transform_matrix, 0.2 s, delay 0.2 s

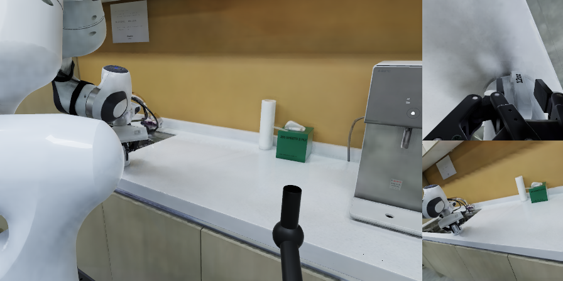R 486 444 48, 19 32 -93, -86 52 0, 38. Camera -111 -353 410, 79 53 -30, 56 -83 0
matrix: -0.481 -0.855 0.191 0.486 -0.793 0.518 0.321 0.444 -0.374 0.003 -0.927 0.048; gripper: 0.038

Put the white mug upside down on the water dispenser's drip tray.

matrix: -0.479 -0.858 0.186 0.483 -0.795 0.514 0.324 0.441 -0.374 0.007 -0.928 0.051; gripper: 0.052
